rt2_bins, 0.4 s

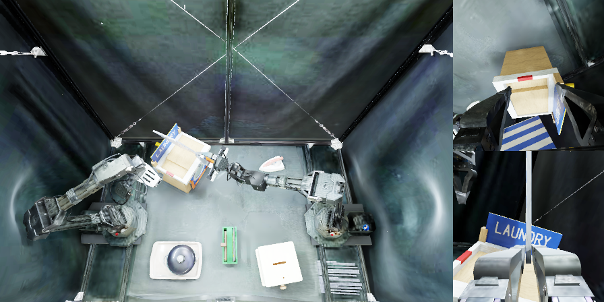R 238 122 262, 43 90 4, 86 -43 29, 6. L 141 294 270, 16 -9 -98, 56 83 1, 67. Camera -219 12 1231, 44 -1 -90, 1 -100 1

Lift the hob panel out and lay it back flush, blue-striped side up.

0 113 138 125 177 212 128 255 128 128 128 128 128 128 1
